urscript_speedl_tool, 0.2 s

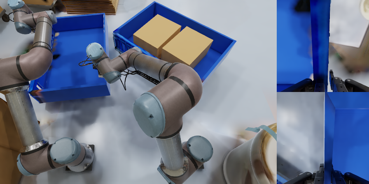R -221 841 649, -4 92 38, -99 0 -11, 13. L -708 843 987, -3 95 31, -99 0 -11, 14. Camera 1012, -2 87 49, 100 2 0

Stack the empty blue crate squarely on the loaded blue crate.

speedl(in_tool([-0.026, -0.017, -0.038, -0.03, 0.00, -0.06]), a=5) # right
rq_move(255) # right
speedl(in_tool([0.017, 0.017, -0.054, -0.03, 0.00, -0.09]), a=5) # left
rq_move(255) # left
